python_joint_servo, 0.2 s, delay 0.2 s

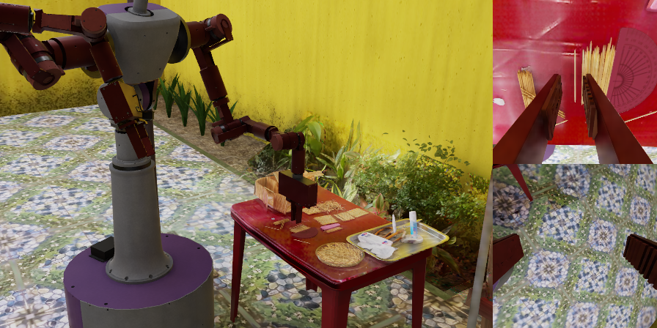R joints 67 37 -40 -116 93 64 18, 509 -404 477, 48 1 -88, 56 -77 29, 92. L joints 48 89 -60 -75 -13 96 -100, 510 294 32, 0 0 -100, 94 -33 0, 18. Base. Camera 1404 -1231 881, -55 76 -34, 81 59 0
right.servo_j([1.174, 0.639, -0.694, -2.017, 1.622, 1.119, 0.310])
right.gripper.move(0.092)
left.servo_j([0.845, 1.552, -1.042, -1.311, -0.226, 1.674, -1.738])
left.gripper.move(0.018)
base.move(0.000, 0.000, 0.000)

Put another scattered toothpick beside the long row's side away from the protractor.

left.servo_j([0.850, 1.555, -1.039, -1.330, -0.223, 1.689, -1.744])
left.gripper.move(0.019)
